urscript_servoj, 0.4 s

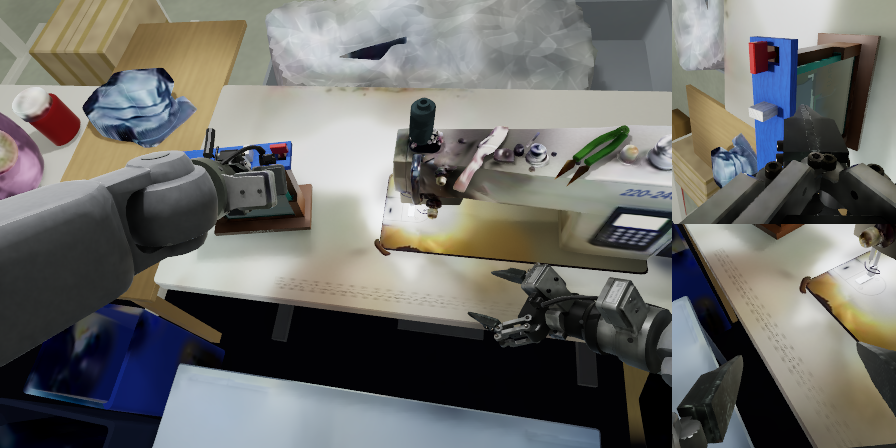R joints -123 -5 71 130 70 -18 -12, 384 -103 151, 40 68 -61, 86 -51 0, 78. L joints 77 64 -42 -118 -71 22 12, 532 258 280, 61 5 -79, -79 -5 -62, 0. Camera 154 -2 870, 44 18 -88, 8 -98 -16
servoj([-2.1388, -0.0945, 1.2415, 2.2691, 1.2198, -0.3207, -0.2007]) # right
rq_move(29) # right
servoj([1.3499, 1.1134, -0.7275, -2.0636, -1.2473, 0.3862, 0.2027]) # left
rq_move(255) # left

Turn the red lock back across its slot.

servoj([1.3151, 1.0650, -0.6757, -2.1134, -1.2114, 0.3464, 0.2217]) # left
rq_move(203) # left
